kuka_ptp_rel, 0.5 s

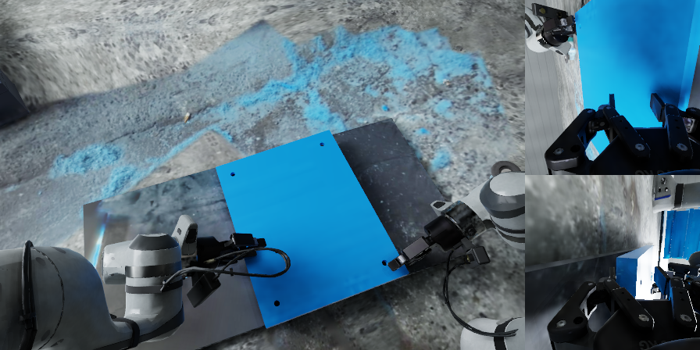R joints -106 51 67 -168 3 143 -34, 245 -245 69, -14 89 -43, 0 43 90, 56. L joints 22 26 -41 -138 -82 134 65, 405 51 85, -8 -89 -46, 4 45 -89, 52. Camera 161 131 876, 47 -18 -86, -36 -93 0

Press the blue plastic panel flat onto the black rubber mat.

R: PTP_REL {A1 -1.71, A2 -1.37, A3 0.70, A4 -1.59, A5 -0.02, A6 2.55, A7 -0.35}
R: GRIP(55.5)
L: PTP_REL {A1 -0.12, A2 0.38, A3 0.11, A4 0.09, A5 -0.06, A6 0.18, A7 0.29}
L: GRIP(51.7)
